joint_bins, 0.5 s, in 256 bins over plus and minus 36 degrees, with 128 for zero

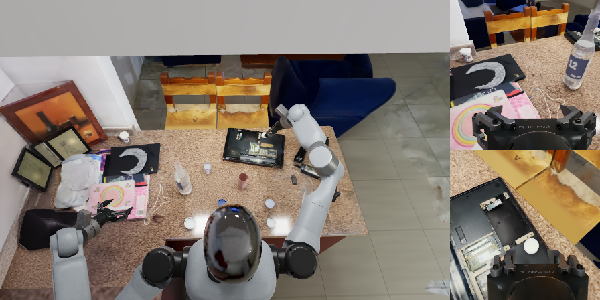R joints -145 -65 74 40 82 -28 -49, 744 -253 85, 33 33 -89, 75 -66 3, 57. L joints 143 -53 -113 -121 -52 35 53, 296 466 173, 74 -31 -60, -38 -93 1, 102. Camera -150 23 1272, 55 -2 -84, -3 -100 0

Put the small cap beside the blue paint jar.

122 119 120 110 134 130 116 146 128 128 128 128 128 128 128 255
